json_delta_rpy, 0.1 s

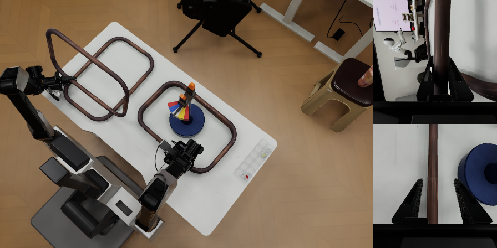R 322 -201 98, 18 70 -69, 98 -5 21, 51. L 294 418 68, 80 -54 -26, -26 8 -96, 19. Camera 120 -469 1435, 24 19 -95, 62 -78 0

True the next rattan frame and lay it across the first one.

{"right": {"position": {"x": 1.3, "y": -7.8, "z": -2.4}, "rotation": {"roll": 0.0, "pitch": 2.0, "yaw": -0.3}, "grip": 0.55}, "left": {"position": {"x": -0.3, "y": -0.2, "z": -0.8}, "rotation": {"roll": 0.2, "pitch": 0.0, "yaw": -0.1}, "grip": 0.00}}
